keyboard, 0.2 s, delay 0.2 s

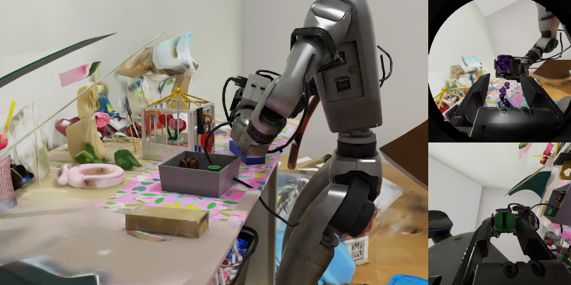R 105 177 1297, -54 -44 -72, -31 90 -32, 37. L 95 192 1244, 19 -31 93, 95 30 -10, 52. Camera 368, 0 24 97, 100 0 0

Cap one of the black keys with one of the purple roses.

R> x6 L> d3 r7 w15 i1
